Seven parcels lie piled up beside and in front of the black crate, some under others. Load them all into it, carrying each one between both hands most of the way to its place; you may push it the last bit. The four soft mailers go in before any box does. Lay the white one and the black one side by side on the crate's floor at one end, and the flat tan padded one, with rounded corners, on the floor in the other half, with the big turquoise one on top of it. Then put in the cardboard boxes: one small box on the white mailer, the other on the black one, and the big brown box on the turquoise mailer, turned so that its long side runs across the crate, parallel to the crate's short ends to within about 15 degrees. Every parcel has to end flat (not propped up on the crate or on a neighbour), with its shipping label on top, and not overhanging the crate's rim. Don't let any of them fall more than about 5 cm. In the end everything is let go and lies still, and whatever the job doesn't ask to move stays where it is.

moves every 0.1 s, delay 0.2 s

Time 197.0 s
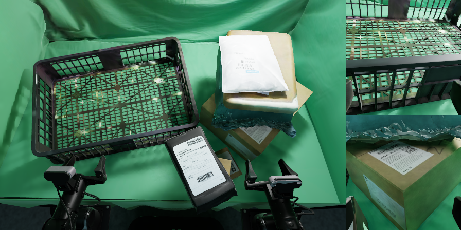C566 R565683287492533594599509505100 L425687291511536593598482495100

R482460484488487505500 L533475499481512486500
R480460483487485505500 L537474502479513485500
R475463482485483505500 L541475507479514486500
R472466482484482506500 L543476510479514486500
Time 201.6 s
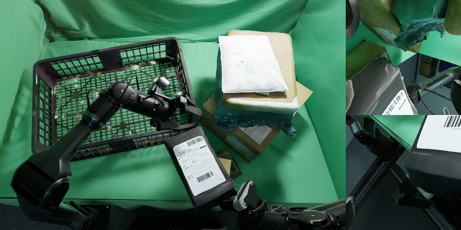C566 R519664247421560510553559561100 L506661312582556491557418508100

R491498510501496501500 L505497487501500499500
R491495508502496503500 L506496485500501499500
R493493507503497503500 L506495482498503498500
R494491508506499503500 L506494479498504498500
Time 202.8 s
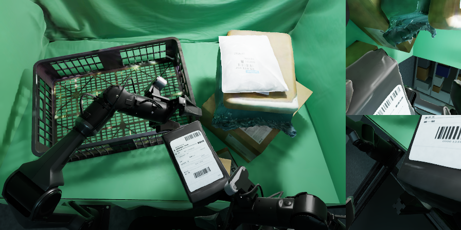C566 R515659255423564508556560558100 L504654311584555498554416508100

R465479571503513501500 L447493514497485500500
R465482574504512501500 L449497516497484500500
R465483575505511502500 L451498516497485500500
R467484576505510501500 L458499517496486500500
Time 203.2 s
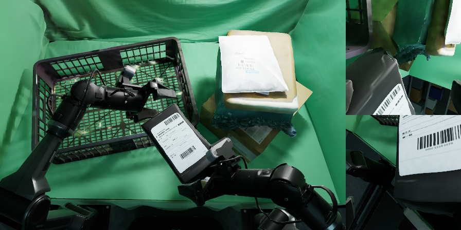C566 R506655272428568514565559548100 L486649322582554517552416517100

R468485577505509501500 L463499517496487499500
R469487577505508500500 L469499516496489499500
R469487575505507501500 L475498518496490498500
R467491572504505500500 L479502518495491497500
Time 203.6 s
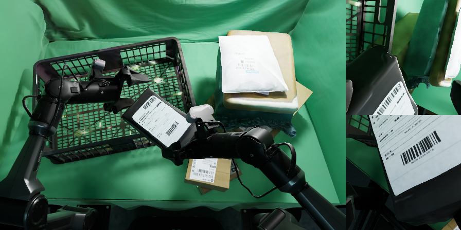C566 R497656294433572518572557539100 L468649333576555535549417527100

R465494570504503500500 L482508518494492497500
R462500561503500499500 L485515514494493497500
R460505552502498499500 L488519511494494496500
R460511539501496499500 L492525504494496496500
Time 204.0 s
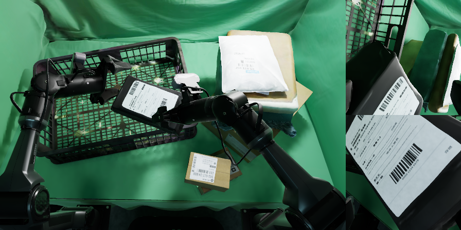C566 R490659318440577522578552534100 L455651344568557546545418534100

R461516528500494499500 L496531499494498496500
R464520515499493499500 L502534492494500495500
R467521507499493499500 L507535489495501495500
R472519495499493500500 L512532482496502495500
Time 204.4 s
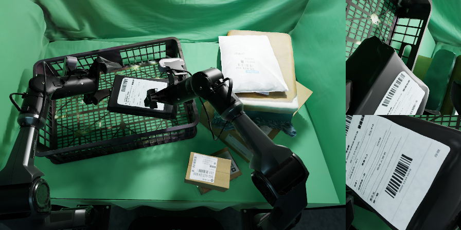C566 R484668333446582519582546534100 L447660348563559551543420541100

R474517486499493501500 L515529477496503495500
R476517479498493501500 L517526473497504495500
R477520477497494501500 L518524472498504496500
R478527478496494500500 L519527473499505496500
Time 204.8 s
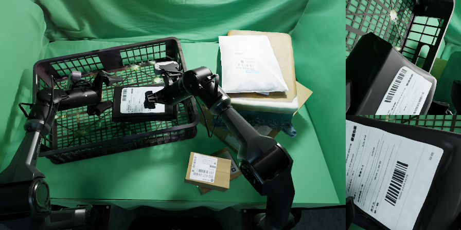C566 R483678335452586514584542534100 L446673343563561548542421545100

R478532480495494499500 L520530474499505496500
R478535482494494499500 L520531478499506496500
R478535483493495499500 L520531481499506496500
R478529484494495500500 L519527486499506496500
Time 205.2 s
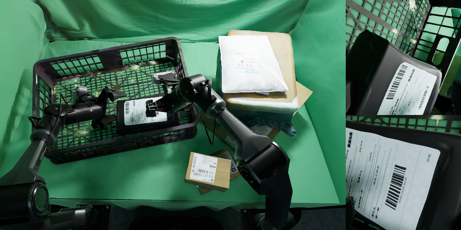C566 R483689332456590507586539533100 L447685336564563545543423547100

R477524485494496500500 L518525489499505496500
R476516486496496501500 L516518492499504496500
R475510486497496502500 L515513493499504496500
R481505489497497502500 L511508494499503497500
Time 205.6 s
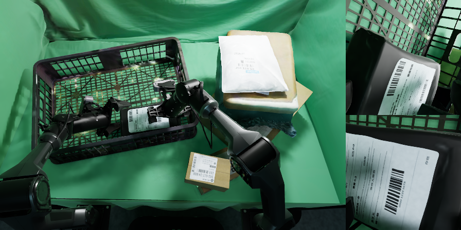C566 R484702331462593500588536531100 L449696333564563543544423546100

R486504492498498502500 L507506494498502498500
R493503495499499501500 L503505494498501499500
R500504500499500499500 L499505496499500500500
R504502501 L499504496
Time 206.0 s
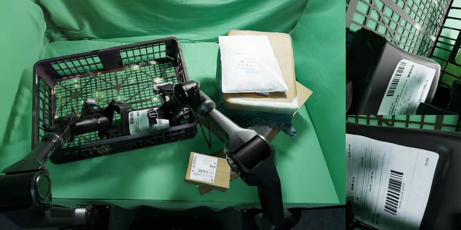C566 R484705331464593497589535531100 L449699333564563543544423546100

R508501501 L500504496
R506490499501500501500 L500503497
R504479499503500503500 L500503497
R501459499506500506500 L501503497
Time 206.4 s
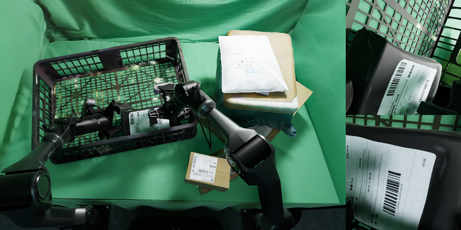C566 R485706331464593497589535531100 L449700332564563543544423547100

R499446500509499508500 L503503497
R500441499510500508500 L509503499499504501500
R500442498510500508500 L514503500500506501500
R500450498509500507500 L517503502500506500500
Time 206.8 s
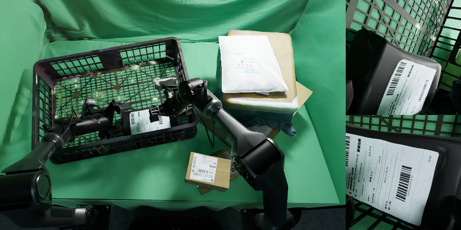C566 R486695332460591504587537533100 L449699332565563543544423547100

R500458498507500506500 L517502502500507501500
R500470499505500504500 L514502502501506501500
R500479499503500503500 L510501502501504501500
R500486499 L498496498502500501500
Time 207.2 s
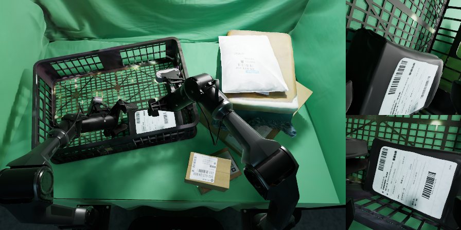C566 R485681332454588512584539537100 L455700333567563539546423544100

R500490499 L488490496504497501500
R500491499 L484475495509496502500
R500492499 L484461495513496502500
R500492499 L490470496510498502500
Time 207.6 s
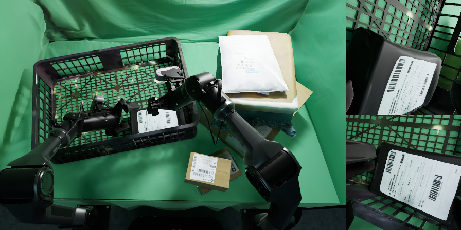C566 R485678332453587514584540538100 L455698333568562540546422542100

R500492499 L494485497505499501500
R500492499 L497498496
R500492499 L497500496
R500492499 L497500496
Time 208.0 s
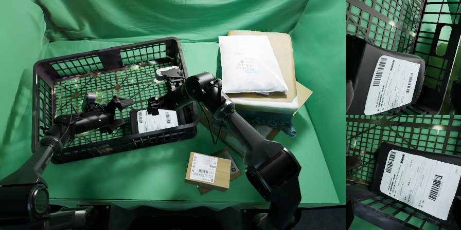C566 R485678332453587514584540538100 L453689333566558548546418535100

R500493499 L497500496
R500496499 L498500496
L498500496
L498501497
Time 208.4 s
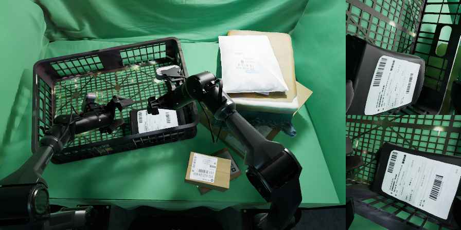C566 R485676332452587514583540538100 L453689333566558548546418535100

L498501497
L498501497
L499501497
L499501497
L499501497
L498501497
R504491503502501501500 L503496501501501501500
R508481505504502502500 L508490505502502500500
R514466508507504504500 L515481511503503499500
R517455510509505505500 L521475516503504498500
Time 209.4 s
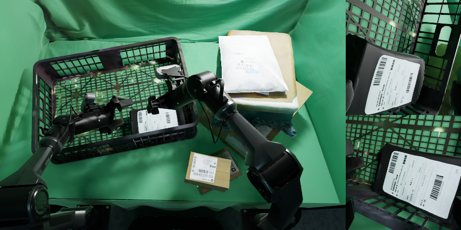C566 R486675332451586515583540538100 L453688333566557548545418535100

R524444512511507507500 L530472520503505497500
R530438514513508508500 L536472523502505496500
R541437516514510507500 L542471524501506495500
R547438517514511507500 L545470525501506495500
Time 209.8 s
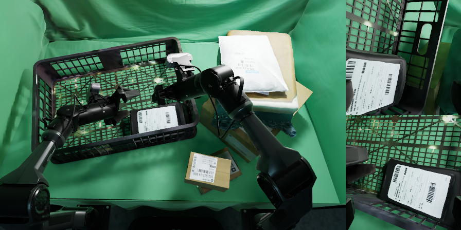C566 R492660335447580527583542537100 L460679339570553548544415530100

R556447518512513506500 L548470525501505495500
R561455519511513506500 L550470525502505495500
R567467520509514504500 L551471524502504495500
R571475519508514503500 L550472524502504495500
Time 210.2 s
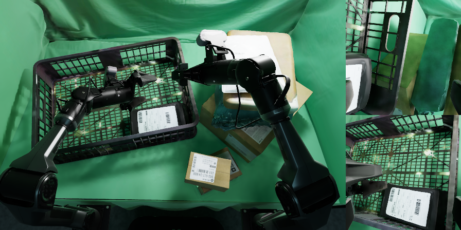C566 R509640341446570546584544530100 L476669346577547543540412525100

R574484519507515502500 L549473523502503495500
R575490518506515501500 L549474522503502495500
R572495518505514501500 L548475520503501495500
R570498518505514502500 L547476519504501494500
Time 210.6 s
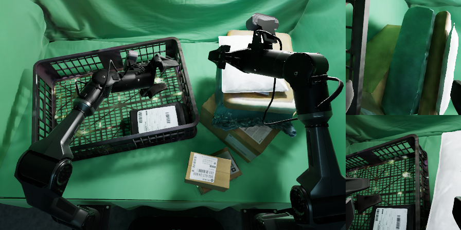C566 R534630347453563562587546518100 L494659353583541538535409521100

R562505517505513503500 L546477517504501494500
R556511517504512503500 L545478516504501494500
R544519517502509504500 L542479514504500494500
R534525517500507505500 L539480513504500494500
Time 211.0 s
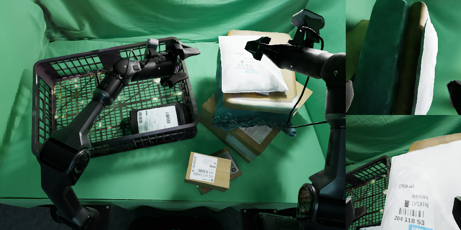C566 R558630352463559572587549505100 L511651357587533536529406518100

R521531516498505506500 L532484510504499495500
R513535515496503507500 L527486509503499496500
R506531513496502506500 L520490507503498497500
R503526511496501505500 L515492507503498497500
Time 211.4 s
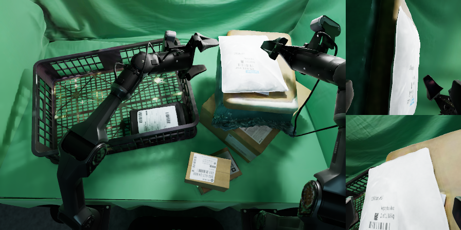C566 R569637355466557575584554497100 L524645360590527534523404514100

R502517508498500503500 L508495506502498498500
R502511506 L503497505502498499500
R502508504 L501498505502498499500
R502507504 L501498504502498500500
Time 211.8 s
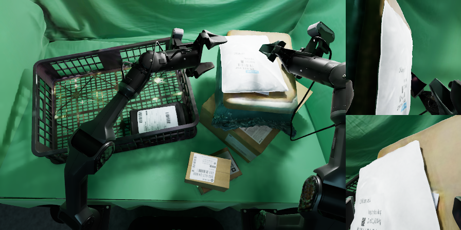C566 R569643357463557573580559494100 L528643360591524534521403513100

R502507504 L500498504502498500500
R502507504 L501498504
R502507504 L501499504
R502507504 L501498504
R502506504 L501498504
R502506504 L501498504
R501506503 L501499504
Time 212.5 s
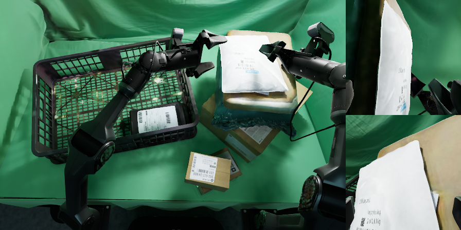C566 R569643357463557573580559495100 L528643361591524534520403514100

R501505503 L501499504
R501505503 L500499503
R501505503 L500499503
R501505503 L500498503
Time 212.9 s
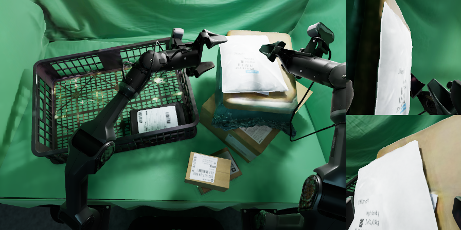C566 R570644358463557573580559495100 L528643361591524535520403513100

R501505503 L500498503
R501505503 L500499503
R501505503 L500499503
R501504502 L500499503
R500502501 L500499503
L500499503
L500499503
L500499502
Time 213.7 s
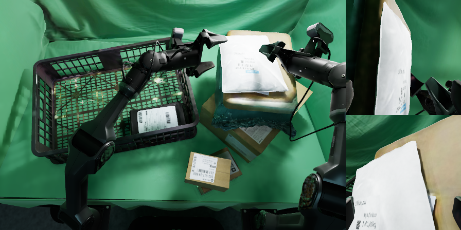C566 R570645358463557573580559495100 L528643361591524535520403513100

hold
hold
hold
hold
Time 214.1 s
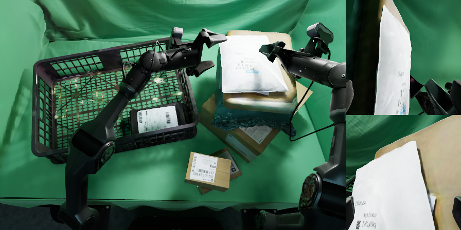C566 R570645358463557573580559494100 L528643362590523536520403513100

R494502498 L507500499
R487504496500501499500 L512501498
R482503496500500500500 L517501496
R476503495 L519502494499501499500
R475502493497497502500 L518500490498503499500
R476502492497496503500 L517499487498504498500
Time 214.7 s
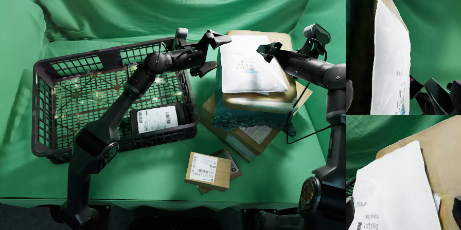C566 R567645359465556575581558495100 L532643361590523536521403511100

R480500492497496503500 L513497487498503498500
R482499492498496503500 L510495488499503498500
R484493493498497503500 L504490492
R485487493498497502500 L501484493
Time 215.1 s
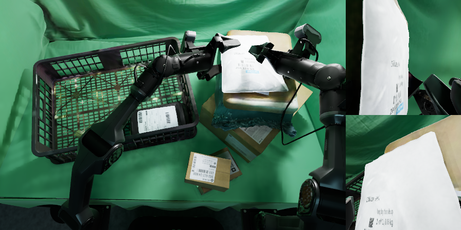C566 R562645358462556574580559496100 L537643357592523533520403511100

R476481494499496502500 L490479494499501500500
R469476495500495500500 L479478495500500501500
R454478496501493499500 L462480498500498502500
R443481496501491499500 L448479500500495502500
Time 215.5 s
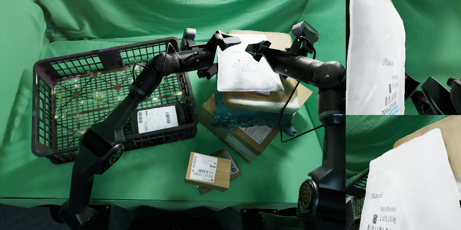C566 R558642358460556572579561497100 L537640357592522533520403510100

R436485498501490500500 L439480503501494502500
R434486500501490500500 L436482503500493502500
R433489502501490499500 L436485504499493502500
R433491503501491499500 L436489504499492502500
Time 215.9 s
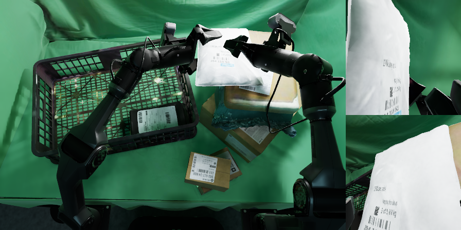C566 R540637358453556568580560505100 L520635359588526539524403511100

R435499504502493499500 L439498504499492502500
R438505505502494499500 L442505504498493502500
R441515507502495499500 L446516505497493502500
R443521508502496499500 L449523505497493502500
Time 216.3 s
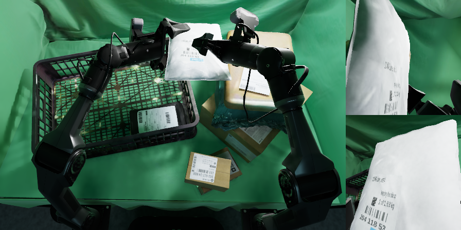C566 R518637360447557563580559514100 L498634363582530549526405514100

R446527508503497499500 L452530505497493502500
R447530508504497499500 L454533506497493502500
R449532507504497499500 L456535507498492501500
R450535506504497498500 L457536508498492501500
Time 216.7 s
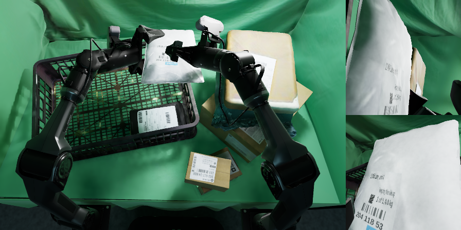C566 R499648363446558561581556518100 L481644366576536554530407520100

R452539506503498498500 L458537508498492501500
R452540505503498498500 L459539508497492501500
R456539505503498498500 L464541509497493501500
R459537505504498498500 L468544510497493500500
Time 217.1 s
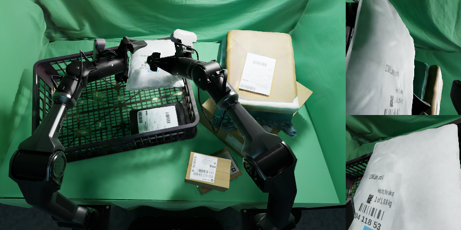C566 R484663366446559560582553522100 L466659369569541559531409526100

R466532507505499499500 L476545510496495500500
R471528509506500499500 L481545511496496500500
R476526511506501499500 L486542511496497500500
R478524513506501500500 L489541512496498500500
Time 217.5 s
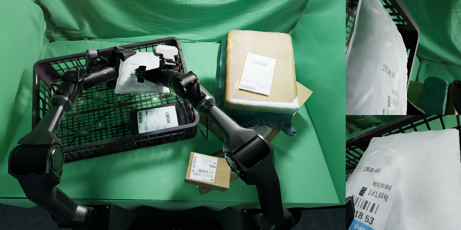C566 R473681368448561559584550523100 L455674373563545563532411531100

R482526511505501499500 L493543510496498499500
R484527510505501499500 L496545509495499499500
R486526507506501499500 L498542506496499499500
R487523506506501500500 L500539504496500499500
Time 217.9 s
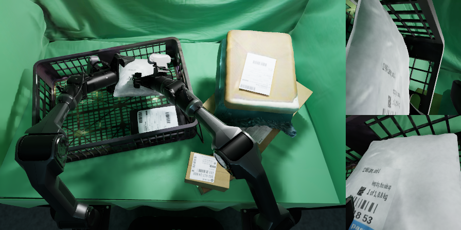C566 R468696372451562561586546522100 L452689377561549563534413536100

R487516504506500500500 L501532503497500499500
R488513502505500500500 L501527502497500498500
R489507499504499501500 L502520501497500498500
R489502499504499501500 L502515500498500498500
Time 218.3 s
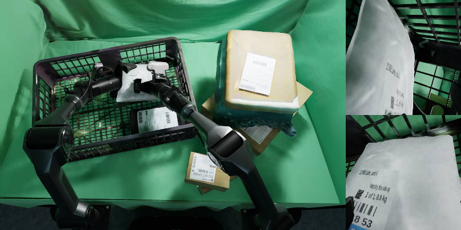C566 R467708375455562564588542521100 L451702378559553561536415539100

R497501502503500500500 L496510501498498498500
R504503504501501499500 L490508502498497499500
R514504508500502498500 L481506503499495500500
R521505512499503497500 L474505504499493501500
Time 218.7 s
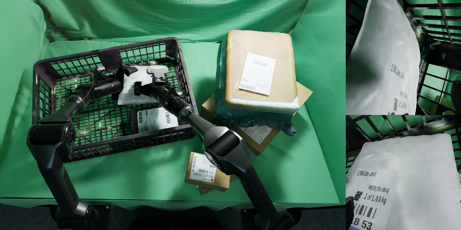C566 R467713375456561565589541521100 L451708379559555559537416541100

R526502513500503497500 L479503503499495501500
R529499511 L487502501499496500500
R520486506501501500500 L493502500
R511472503503500502500 L494502499
